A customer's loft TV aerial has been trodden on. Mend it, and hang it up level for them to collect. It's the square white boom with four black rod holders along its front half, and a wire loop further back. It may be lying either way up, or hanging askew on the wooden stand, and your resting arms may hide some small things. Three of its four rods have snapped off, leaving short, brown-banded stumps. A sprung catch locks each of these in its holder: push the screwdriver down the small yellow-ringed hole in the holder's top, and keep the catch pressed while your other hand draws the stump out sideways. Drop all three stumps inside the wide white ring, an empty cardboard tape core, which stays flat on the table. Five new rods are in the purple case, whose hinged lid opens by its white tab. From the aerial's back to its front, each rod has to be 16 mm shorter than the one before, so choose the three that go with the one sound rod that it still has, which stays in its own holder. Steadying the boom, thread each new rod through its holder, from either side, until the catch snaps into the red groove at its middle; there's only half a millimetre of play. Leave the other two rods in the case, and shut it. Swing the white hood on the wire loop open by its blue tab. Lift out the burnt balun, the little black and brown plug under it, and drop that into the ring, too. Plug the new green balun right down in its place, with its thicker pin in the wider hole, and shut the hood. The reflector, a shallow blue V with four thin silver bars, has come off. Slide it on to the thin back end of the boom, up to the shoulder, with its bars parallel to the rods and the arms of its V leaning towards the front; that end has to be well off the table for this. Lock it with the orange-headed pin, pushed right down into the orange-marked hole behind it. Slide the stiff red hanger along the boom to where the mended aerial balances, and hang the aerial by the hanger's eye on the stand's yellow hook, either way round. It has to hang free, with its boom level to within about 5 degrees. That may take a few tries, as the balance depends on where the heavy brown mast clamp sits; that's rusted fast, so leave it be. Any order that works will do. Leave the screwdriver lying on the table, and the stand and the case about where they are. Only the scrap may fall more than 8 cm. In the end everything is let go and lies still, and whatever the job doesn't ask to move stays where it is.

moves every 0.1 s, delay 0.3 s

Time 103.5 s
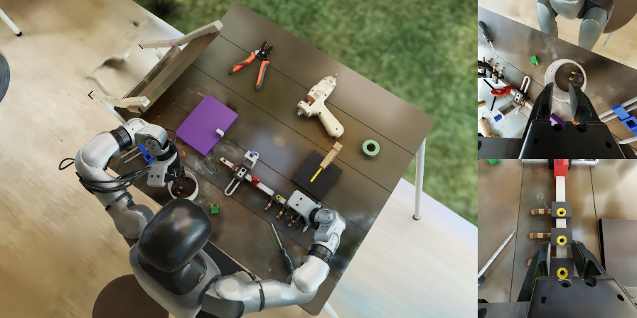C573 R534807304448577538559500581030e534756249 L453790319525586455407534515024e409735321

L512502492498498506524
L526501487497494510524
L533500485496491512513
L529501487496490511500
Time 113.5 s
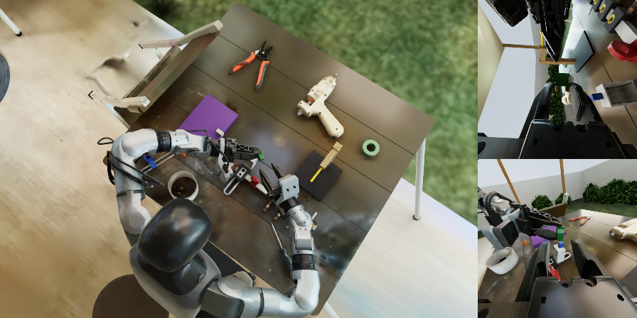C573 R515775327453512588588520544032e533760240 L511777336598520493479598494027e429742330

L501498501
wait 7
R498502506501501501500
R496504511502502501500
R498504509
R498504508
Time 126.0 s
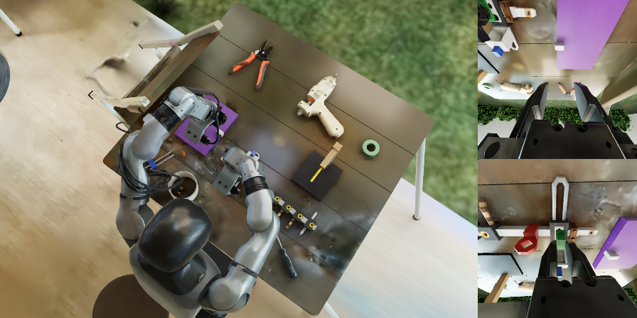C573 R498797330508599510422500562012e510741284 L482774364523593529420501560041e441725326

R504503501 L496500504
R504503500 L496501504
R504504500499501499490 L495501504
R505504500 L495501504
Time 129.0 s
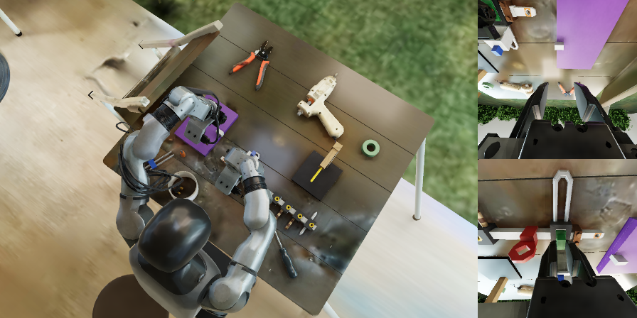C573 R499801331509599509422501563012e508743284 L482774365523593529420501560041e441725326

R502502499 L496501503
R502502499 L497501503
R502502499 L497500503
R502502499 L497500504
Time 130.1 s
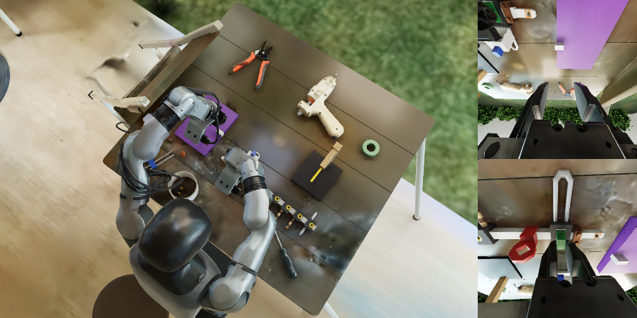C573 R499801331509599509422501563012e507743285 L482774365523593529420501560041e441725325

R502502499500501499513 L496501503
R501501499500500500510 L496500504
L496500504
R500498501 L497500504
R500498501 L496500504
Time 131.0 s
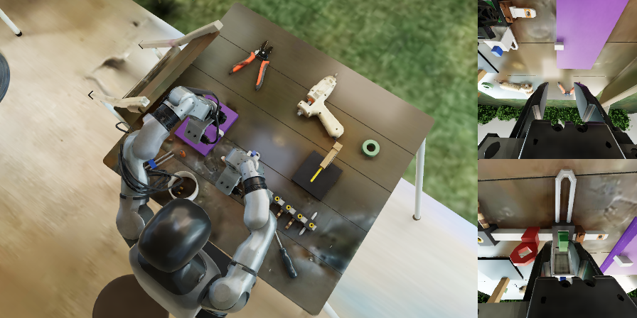C573 R500802331510599509423502564024e508743284 L482774365523593529420501560041e441725326

R497469501 L496501503
R495470499500501503500 L496501503
R497467497500503504500 L497500503
R502472493500509507500 L497500504
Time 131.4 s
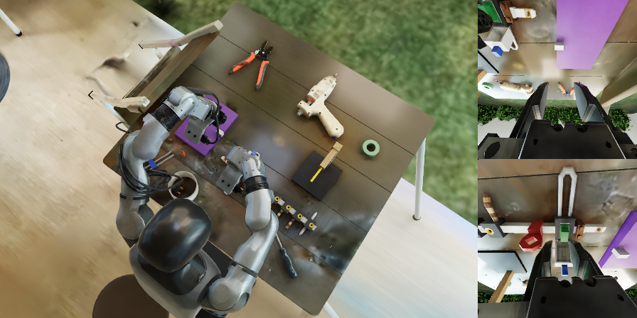C573 R501796331511599509423503564024e509740284 L482774365523593529420501560041e441725326

R504482488500513511500 L497500504
R506491484500517513500e523486483 L496500504
R505496483499517514500e522487481 L495501503
R505500482499518513526 L496501503
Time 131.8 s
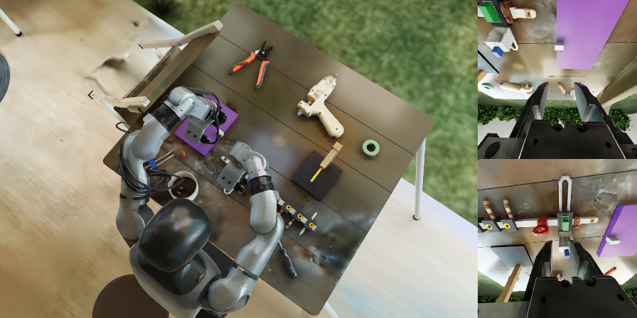C573 R503787329508599508428500570024e512735281 L482774365523593529420501560041e441725326

R504502482499518514526 L496501503
R505502482500518514514 L496500504
R504503483500518514500 L496500504
R505503484500518513500 L496500504
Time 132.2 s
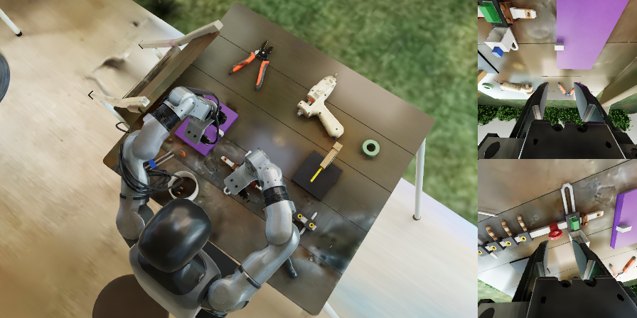C573 R507786322495600506447492584042e521732274 L482774364523593529420501560041e441725326

R505503485500518513500 L496501504
R506503486500518513500 L507504494501499501486
R506503487500517513500 L517508484501500501486
R503501493501511509500 L517507484500500500493
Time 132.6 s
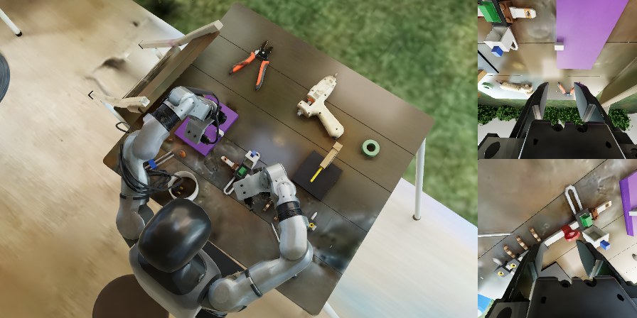C573 R511788315482598507471487595050e528732266 L482774365523593529420501560041e441725325

R504501494502511509500 L518508483
R506502494502514510500 L522509481501500501500
R505501495501512509500 L518507485
R505501496501511509500 L519507484
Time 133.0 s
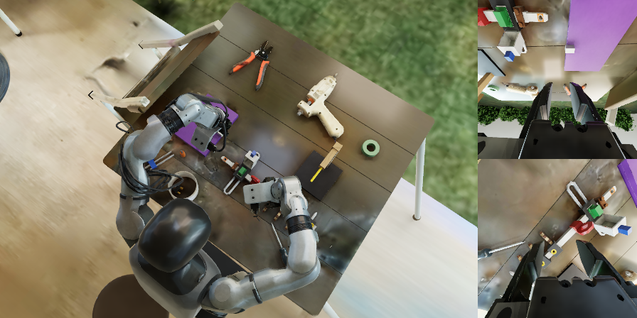C573 R515791309471595511493486599050e532734258 L488776359523593529421501561027e442724325

R509502495501514510500 L522508482500499500500
R508500497502512508500 L518506485
R509500499502512509500 L518508485
R512503498502515510500 L520512483501499500500
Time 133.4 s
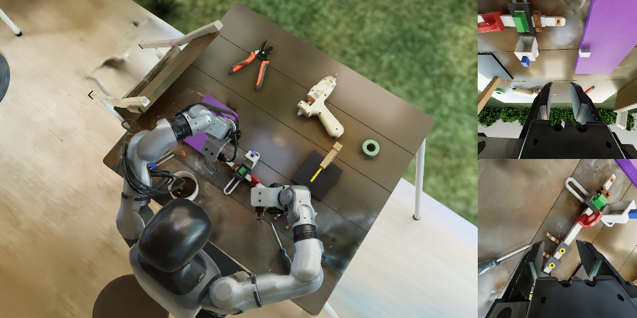C573 R518793306464592515509488599050e533736254 L494779352522593529422500563027e445724324

R510501500502512508500 L516510487
R511499501503512508500 L513511490
R512500501502513510500 L512514492500499499500
R511500502502511508500 L511512493
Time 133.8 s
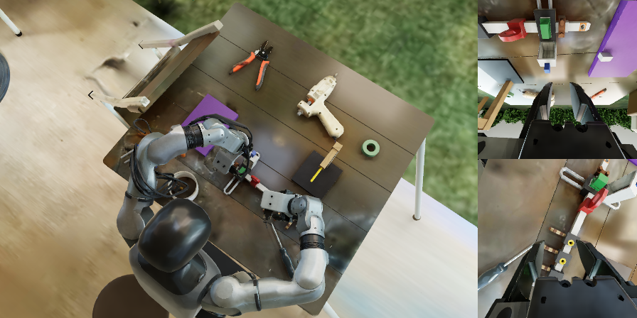C573 R522796303458589520527491596050e535738250 L502782344523593528423500564027e450725323

R511498504503511508500 L506506499
R512499503503512508500 L503502501
R513500502503512508500 L501502502
R509496504503508505500 L500502502
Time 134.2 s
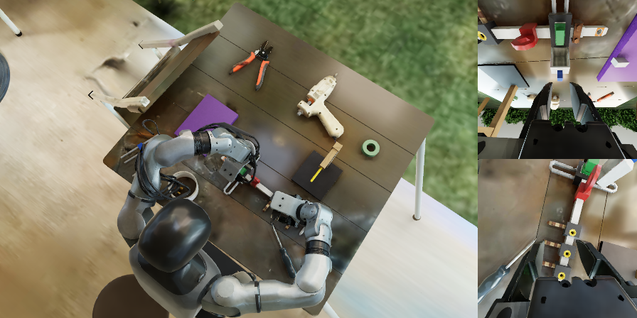C573 R526798301454585526542494591050e535740247 L506786340523593528424500565027e454726322

R507495505503506504500 L500502502
R506496504503506504500 L499501503
R508498504502507505500 L499501503
R507497504502506505500 L499501504
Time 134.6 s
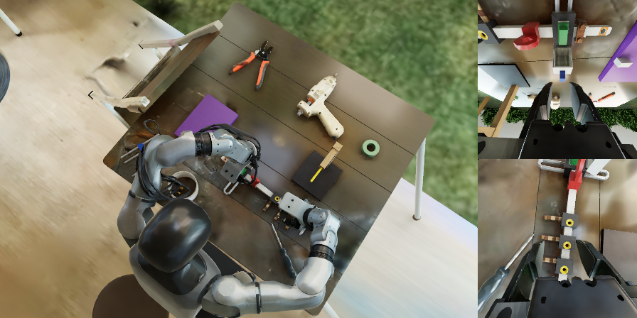C573 R530800301451581532553498585050e536742246 L507786340524593528424500565027e454727322

R508497505503507504500 L499501504
R504496505503504503500 L499500503
R502496505503503503500 L499500504
R502496505503502502500 L499500504
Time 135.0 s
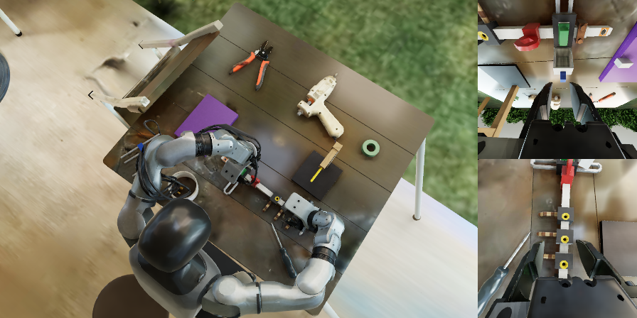C573 R533801300451579535559501580050e536744246 L507787340524593528424500565027e455727322

R501496505503502502500 L499500504
R500495505503501501500 L499500504
R499495505 L499500504
R498495505 L499500503
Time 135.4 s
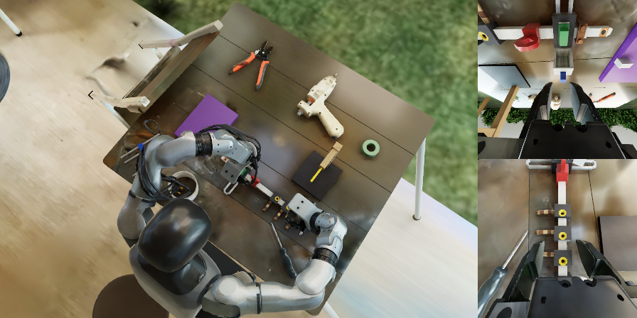C573 R534801300450578538563502578050e536744246 L507787340524593528424500565027e455727322

R499495504 L499501502
R499495504
R500495504
R500495504
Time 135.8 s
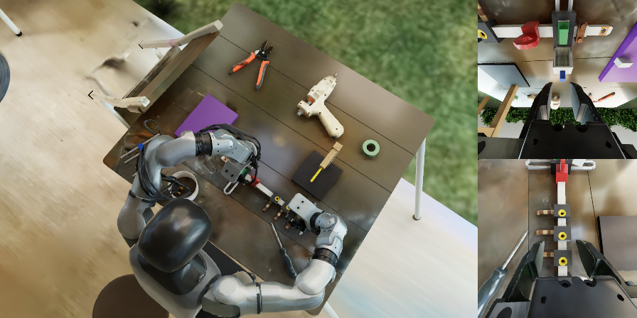C573 R534801300450578538563502578050e536745246 L507786340524593528423500564027e455727322

R500495504
R500495504
R500496504
R500498503
R500499501
hold
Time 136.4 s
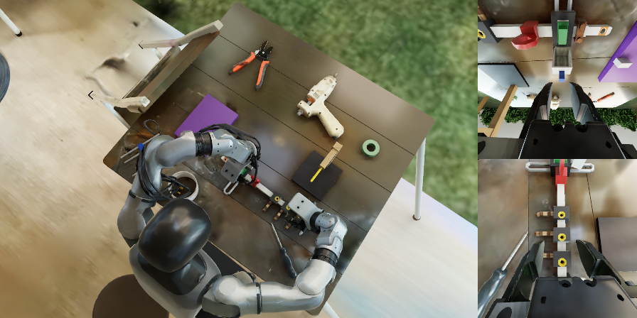C573 R534801300450577539563502578050e536745246 L507787341523593528423500564027e455727322

hold
R498507503 L500505502501499500500
R497515505 L501510503
R498519505 L502513504
R500519503 L503513504
R501512501 L502506505
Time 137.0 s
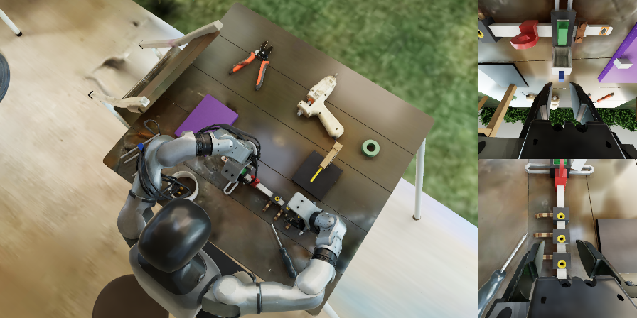C573 R533802301449577540563501578050e535745246 L507788341523593528422500563027e455727322

R501505500 L501501503
L500499502
hold
R500502499499500499495 L500499501501500500495
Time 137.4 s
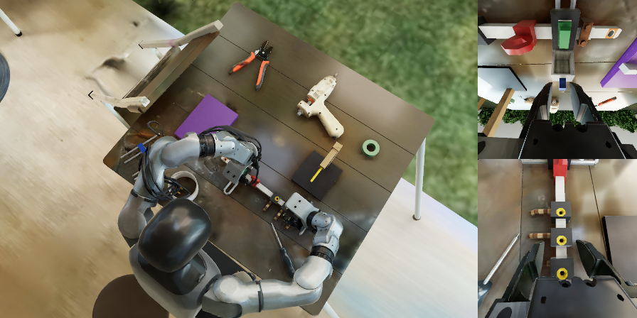C573 R533807302449576540563501577050e535749248 L508792341523593528422500563027e456730323

R500502499500500500495 L500499501501500500495
R500501500500500500495 L500500501501500500495
R501500500500500500495 L500500501501500500495
R501500500500500500495 L499500501501501500495
R500500501500500500495 L499500500501501501495
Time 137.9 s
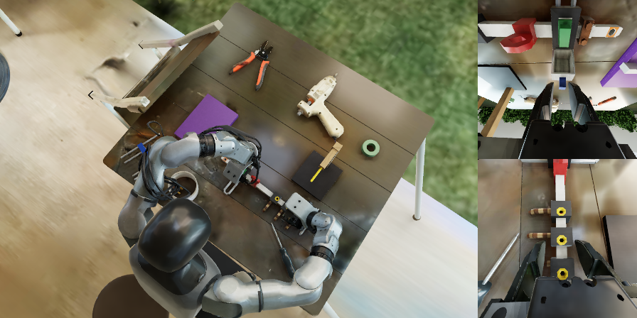C573 R533807302450576540563501577045e535749248 L508792342523593529422501562022e456730323

R500500501500500500495 L499500500501501501495
R500500501500500500495 L499500500501501501495
R499500501500500500495 L500499501500500500495
R499500501500500500495 L499500501500500500495
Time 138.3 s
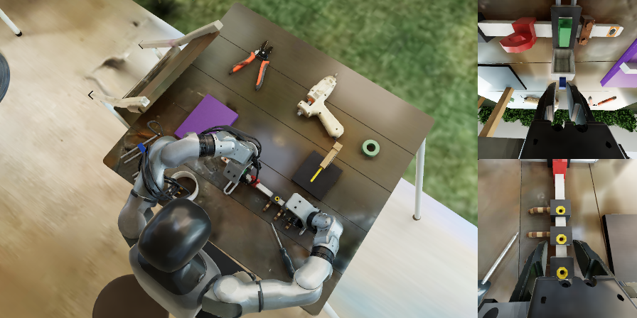C573 R533807302450577540564501577038e535749248 L508792342524593529422501562015e456730323

R499500500500499500495 L500499500500501500495
R500500500500500500495 L500499501501501500495
R500500501500500500495 L500499501501501500495
R500500501500500500495 L500499500501500500509
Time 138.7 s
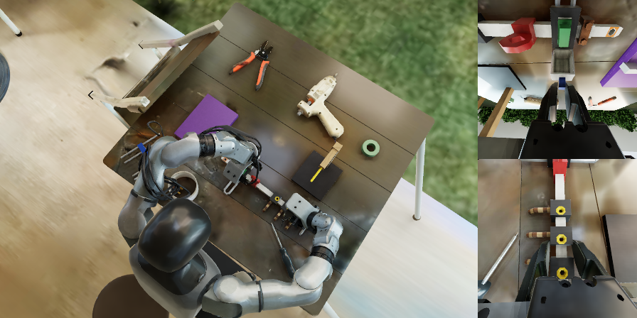C573 R533807302450576540564501577031e535749248 L508792342523593529422500562010e456730323

R500500501500500500495
R500500501500500500509
hold
L494496494499501502500
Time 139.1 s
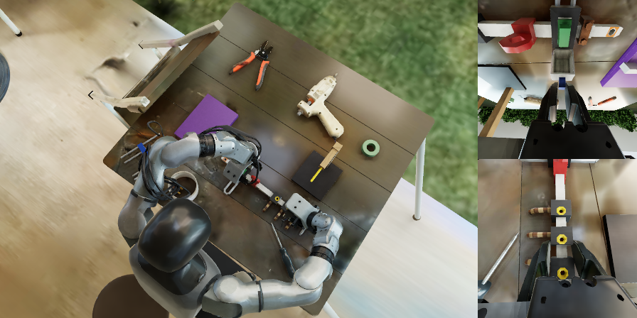C573 R533807302450576540563501577030e535749248 L508792342524593529422500562010e456730323

L489493487497501503500
L486493481496501504500
L485495478495501504500
L485500477495501504500
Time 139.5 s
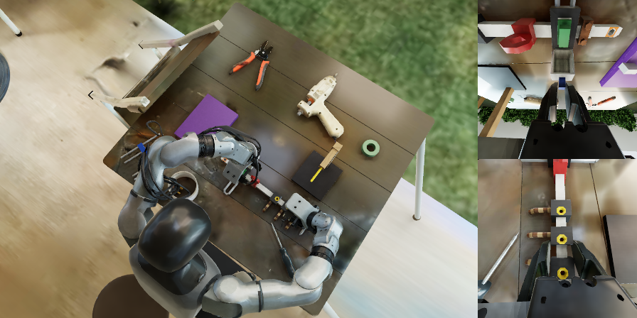C573 R533807302449576540563501578030e535749248 L507791341523593529422500562010e455729323

L484504476495501504500
L484509476495501504500
L484513475494501505500
L485518478494501505500
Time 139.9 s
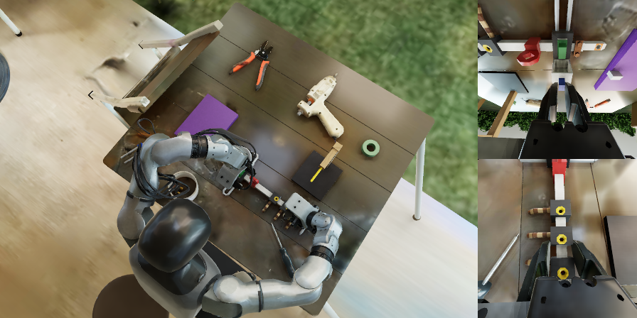C573 R533807302449576540563501578031e535749248 L502789336520595525421500562010e452726323

L486519480494501505500
L489517485495501504500
L492516488495501503500
L493514491496501503500
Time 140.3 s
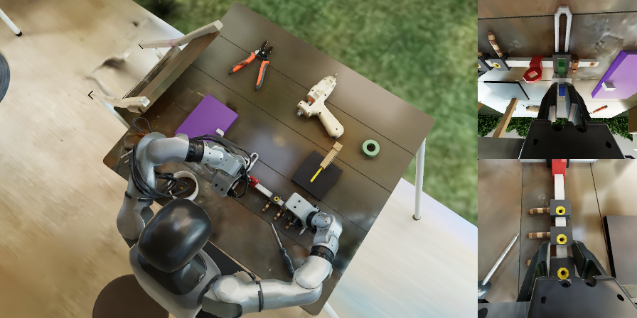C573 R533807302449576540563501578031e535749248 L498792330517596522421500561010e450725323

L494514491496501503500
L495511493497501503500
L496511494497501502500
L496511494498501502500
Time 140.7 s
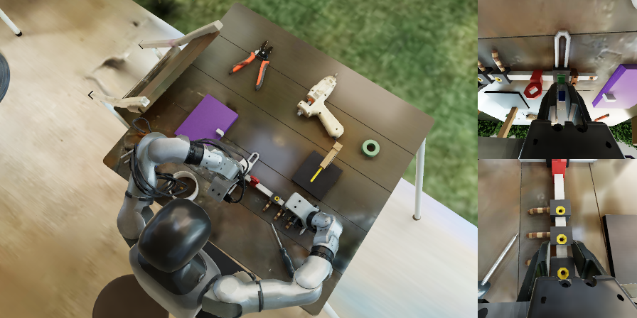C573 R533807302450576540564501577031e535749248 L495796326514597518422500562010e450726324

L496512495498501502500
L496510495498501502500
L497507496
L498504497
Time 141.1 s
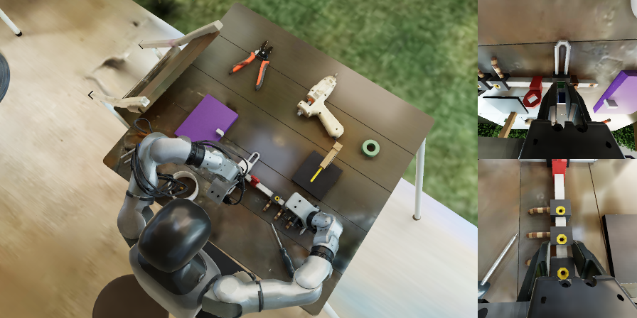C573 R533807302450577540564501577031e535749248 L494799325512598515421500562010e450728324

L498504498
L499504498
L499503498
L499503498
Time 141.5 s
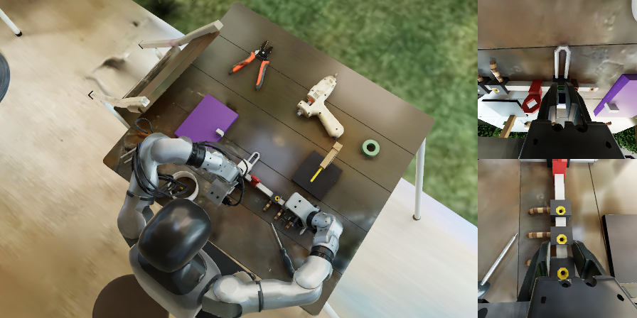C573 R533807302450577540564501577030e535749248 L494800324511598514422500562010e451728325

L498503498
L498503498
L499503498
L499503498
L499503498
L498503498
L499503498
L499502498
L499502498
L499502498
L499502499
L499502499
L499502498
L499502498
L499502499
L499501499
L499501498
R500500499500500500490 L499501498499501501514
L499502499499501500508
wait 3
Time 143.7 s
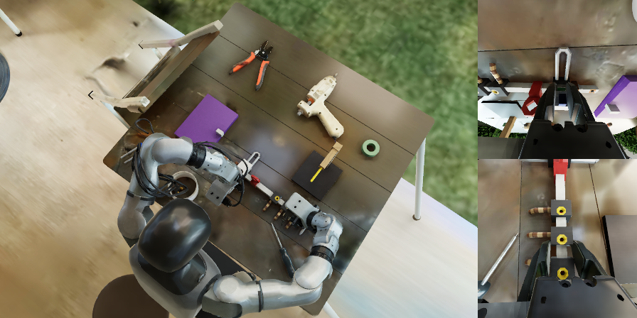C573 R533807302450576540563501577030e535749248 L493801324511598514422500562018e451729325

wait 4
L500488499
L500476499
L502473501
L504477502
